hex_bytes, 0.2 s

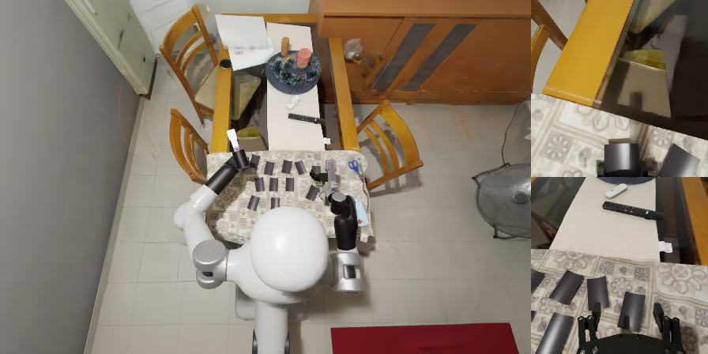R 288 1141 408, -11 59 80, 99 0 14, 69. L -136 1232 499, -13 92 36, 94 -1 35, 48. Camera 1278, 1 95 31, 100 -1 0

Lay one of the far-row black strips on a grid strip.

8008008008008008000005D191771F7C57F38AE656
